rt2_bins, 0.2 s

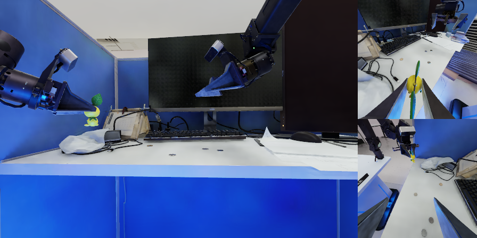R 397 -100 162, -12 89 -43, 99 13 -1, 87. L 343 170 118, 58 -76 -30, -79 -61 2, 25. Camera -30 -33 94, 100 0 0, 0 -100 -1

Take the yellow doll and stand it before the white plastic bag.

0 128 128 128 128 128 128 0 125 144 118 127 127 145 255
